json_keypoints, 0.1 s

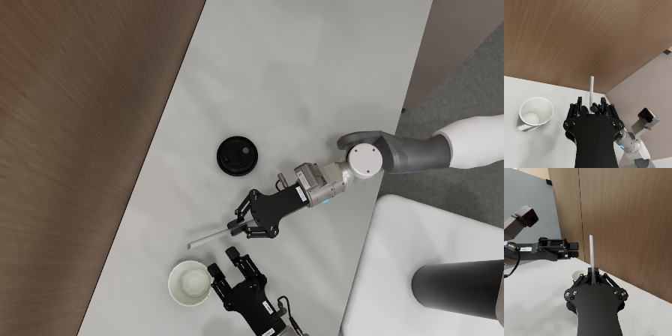R 571 72 190, 71 70 10, 70 -71 -1, 7. L 566 133 228, 80 -59 -6, -41 -63 66, 47. Camera 517 133 1058, 6 -19 -98, -95 -30 0
{"right": {"points": [486.1, -11.8, 179.0, 561.5, 81.9, 190.6, 580.5, 62.7, 190.4]}, "left": {"points": [469.9, 203.8, 235.7, 552.7, 111.9, 250.4, 580.2, 153.9, 206.3]}}

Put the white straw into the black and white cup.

{"right": {"points": [486.0, -11.7, 179.0, 563.0, 80.4, 190.6, 579.0, 64.2, 190.5]}, "left": {"points": [479.9, 194.2, 232.5, 563.3, 103.9, 246.1, 588.5, 141.2, 206.0]}}
